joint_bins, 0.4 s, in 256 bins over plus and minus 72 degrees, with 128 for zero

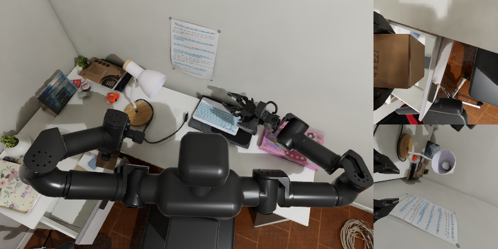R joints -32 -91 42 -137 -65 -11 8, 402 -122 252, 53 85 0, 79 -50 35, 42. L joints -9 130 -13 -153 24 48 -82, 192 412 97, -31 36 -88, -95 -3 32, 81. Camera -164 47 1064, 47 1 -88, 3 -100 1

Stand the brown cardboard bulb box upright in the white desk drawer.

128 128 128 128 128 128 128 104 103 137 62 142 116 88 168 184
